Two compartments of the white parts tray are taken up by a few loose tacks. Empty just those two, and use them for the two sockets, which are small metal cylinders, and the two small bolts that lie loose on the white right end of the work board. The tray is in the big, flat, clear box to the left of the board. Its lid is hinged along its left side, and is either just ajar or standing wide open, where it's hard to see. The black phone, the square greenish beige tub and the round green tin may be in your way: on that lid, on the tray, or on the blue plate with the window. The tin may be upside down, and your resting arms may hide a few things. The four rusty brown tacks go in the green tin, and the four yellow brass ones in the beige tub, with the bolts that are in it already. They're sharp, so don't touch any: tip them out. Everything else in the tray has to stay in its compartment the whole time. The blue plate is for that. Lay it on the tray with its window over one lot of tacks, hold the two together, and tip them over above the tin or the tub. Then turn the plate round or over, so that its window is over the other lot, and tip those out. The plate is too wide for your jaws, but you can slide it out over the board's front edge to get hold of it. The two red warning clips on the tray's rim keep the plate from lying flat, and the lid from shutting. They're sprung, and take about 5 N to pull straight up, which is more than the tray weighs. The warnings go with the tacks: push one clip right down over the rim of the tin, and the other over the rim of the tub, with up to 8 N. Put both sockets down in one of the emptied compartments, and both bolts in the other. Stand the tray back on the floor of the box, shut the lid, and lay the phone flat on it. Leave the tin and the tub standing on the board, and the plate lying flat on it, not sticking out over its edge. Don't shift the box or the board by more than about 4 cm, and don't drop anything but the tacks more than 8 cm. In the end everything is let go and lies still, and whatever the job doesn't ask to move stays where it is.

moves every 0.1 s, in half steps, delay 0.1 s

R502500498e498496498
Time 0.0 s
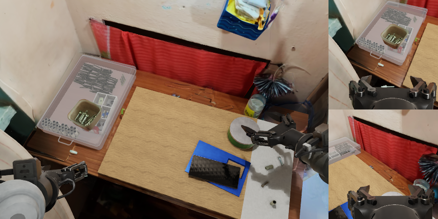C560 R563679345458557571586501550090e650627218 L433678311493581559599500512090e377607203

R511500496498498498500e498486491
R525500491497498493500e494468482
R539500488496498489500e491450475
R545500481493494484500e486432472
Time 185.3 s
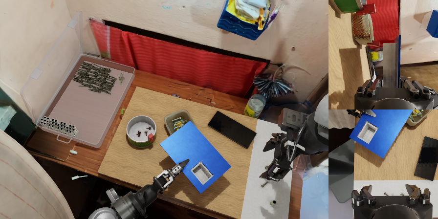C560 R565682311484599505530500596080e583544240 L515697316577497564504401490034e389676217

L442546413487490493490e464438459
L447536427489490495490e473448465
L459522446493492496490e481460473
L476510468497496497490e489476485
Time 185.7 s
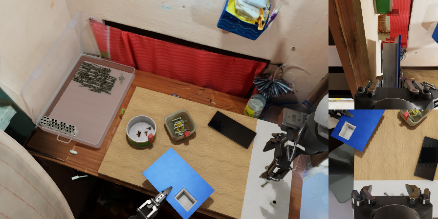C560 R565682311484599505530500596080e583544240 L503707300571499570500400499034e382664210

L490502488e495490495
L498498498
hold
hold
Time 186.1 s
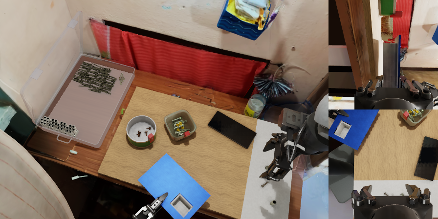C560 R565682311484599505530500596080e583544240 L501708298571500571500400500034e381662208

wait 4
L500508500e502504502
L500528500e507514506
L500538500e508518508
L498528498e505510503
L498510500
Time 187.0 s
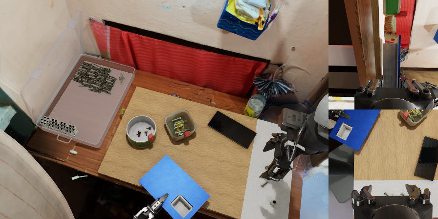C560 R565682311484599505530500596080e583544240 L501711298571499571499400500034e382664209

L500504500
L500504500
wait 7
L500500500500500500521
L500500500500500500521
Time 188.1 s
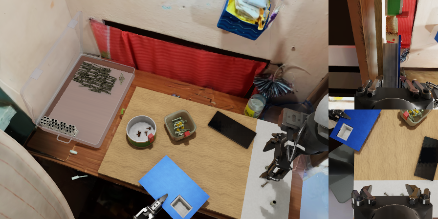C560 R565682311484599505530500596080e583544240 L501712298571499571499400500034e382664209

L500500500500500500518
L500506498498500502505
L500506498
L498504498
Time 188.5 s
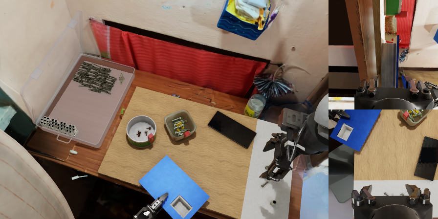C560 R565682311484599505530500596080e583544240 L501712298571499571499400499053e382664209

L498504500
L498506500
L498506500
L498506500
L498506500
L498506500
L498504500
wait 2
L476502480e492482480
L437502441e481448447
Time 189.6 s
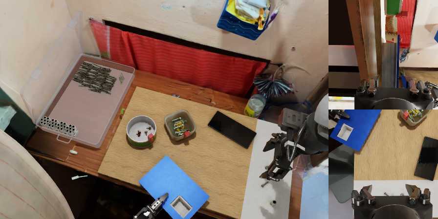C560 R565682311484599505530500596080e583544240 L500712297571499571499400499053e381663208

L430502429e481440440
L466502460e491468469
L496498491
L502496498
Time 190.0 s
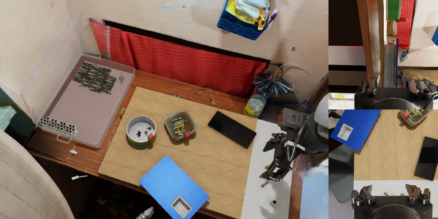C560 R565682311484599505530500596080e583544240 L490712288570500571500400500053e378655200

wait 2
R500500500500498500500e500500498
R498504500500490498500e501500504
R494510501501480494500e499500512
R487516501502470492500e500502520
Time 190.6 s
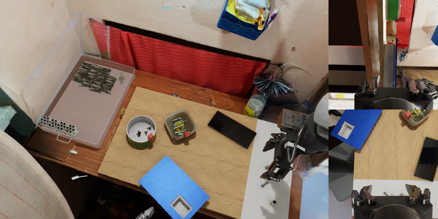C560 R565682311485599505525499597080e583545241 L490712288571500571500400500053e379655200

R482520500502460490500e502502529
R478524499500452490500e502504537
R470528497500444490500e501506543
R464530498500438490500e501508549
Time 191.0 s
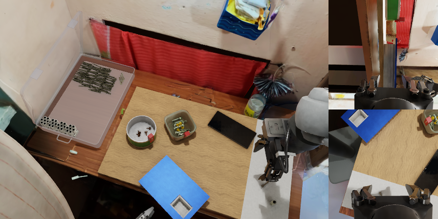C560 R562686311492600503494497600080e583545246 L490712288571500571500400500053e379655200

R456530496500432492500e500510553
R448532493497426493500e502512556
R443532491497424495500e501514560
R437532488498422498500e501516560
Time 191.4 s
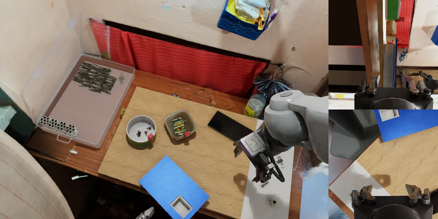C560 R554692311498600500445499584080e583547256 L490712288571500571500400500053e379655200

R435530481498420500500e501520558
R432528475496418499500e503522560
R433528471494418501500e501524562
R433526471495420503500e501526560
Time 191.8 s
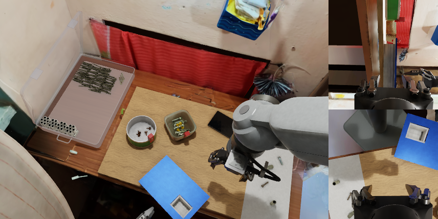C560 R542698308501600498408501538080e583551268 L490712288571500571500400500053e379655200

R437522471497424503500e502528556
R439516470497428503500e502528554
R443514471497432503500e503530550
R448510476499436504500e504530548
